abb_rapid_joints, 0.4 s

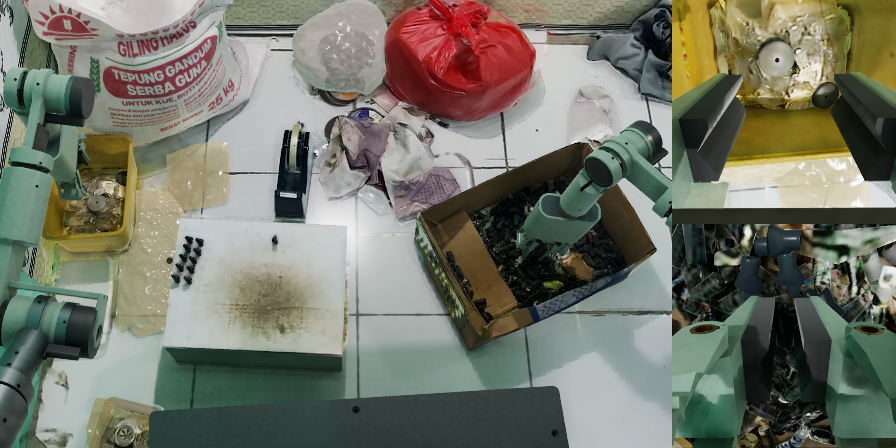R joints 142 -59 -140 -63 65 81 45, 498 -357 48, 1 6 -100, -20 -98 -6, 10. L joints 33 90 -97 -48 0 97 -99, 646 444 162, 12 6 -99, 99 -3 11, 45. Camera 13 37 1355, 40 -2 -92, -6 -100 0
T_ROB_R: MoveAbsJ [141.9,-58.9,-140.2,-62.9,65.3,81.1,45.1], vmax, fine, tool0;
T_ROB_R: g_MoveTo 9.5;
T_ROB_L: MoveAbsJ [33.0,89.7,-96.7,-47.7,-0.4,96.8,-98.9], vmax, fine, tool0;
T_ROB_L: g_MoveTo 44.6;

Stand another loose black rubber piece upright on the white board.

T_ROB_R: MoveAbsJ [142.3,-58.0,-139.6,-64.5,65.8,82.4,45.8], vmax, fine, tool0;
T_ROB_R: g_MoveTo 5.4;
T_ROB_L: g_MoveTo 46.4;
